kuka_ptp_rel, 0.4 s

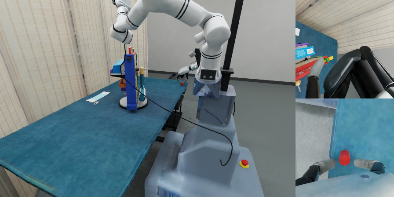R joints 19 -71 -36 -74 -68 83 -9, 218 -527 49, 0 -1 -100, 99 15 0, 37, tips -3 92 126, -14 123 151, -15 87 76, -34 79 72, -51 80 66. L joints -76 -53 -4 -77 79 85 5, 509 47 583, 55 -72 -41, -3 -51 86, 88, tips 6 71 142, 17 149 151, 21 87 84, 37 78 73, 54 80 67. Camera 1 906 486, 34 -85 -40, -93 -37 -1

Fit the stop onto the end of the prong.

R: PTP_REL {A1 -1.02, A2 -3.00, A3 0.66, A4 3.75, A5 0.75, A6 -0.85, A7 0.41}
R: GRIP(43.9)
L: GRIP(88.6)
